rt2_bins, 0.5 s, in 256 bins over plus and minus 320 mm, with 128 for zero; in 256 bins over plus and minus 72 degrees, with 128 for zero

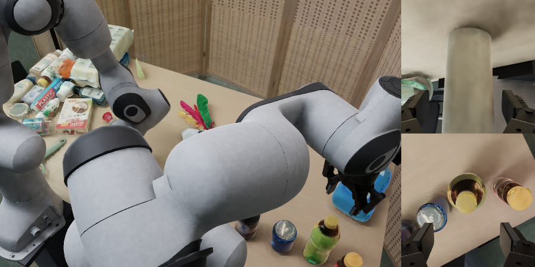R 255 -505 284, 0 0 -100, -46 -89 0, 58. L 162 198 67, -68 49 -55, -58 -81 -1, 64. Camera -305 -441 1023, 59 31 -75, 47 -89 0

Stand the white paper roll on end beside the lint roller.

0 128 128 128 128 128 128 82 138 121 149 128 128 128 62
